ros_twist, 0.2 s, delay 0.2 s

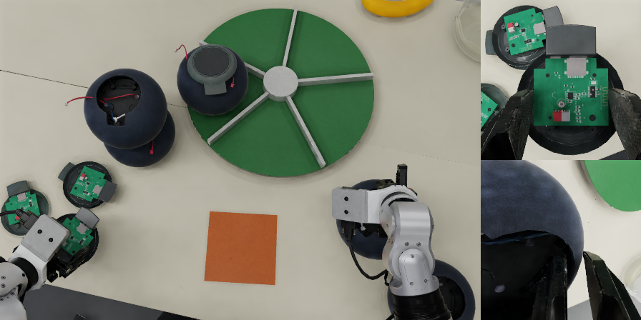R 381 -214 126, 51 0 -86, 84 22 50, 11. L 197 282 90, 61 -15 -78, -39 -91 -13, 56. Camera 140 -23 842, 32 7 -95, 21 -98 0

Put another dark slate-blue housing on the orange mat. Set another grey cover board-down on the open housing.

right_twist: {linear: {x: -0.095, y: 0.179, z: -0.003}, angular: {x: 0.00, y: 0.10, z: 1.10}}
right_gripper: {position: 0.000}
left_twist: {linear: {x: 0.021, y: -0.041, z: 0.017}, angular: {x: 0.16, y: -0.22, z: -0.30}}
left_gripper: {position: 0.040}
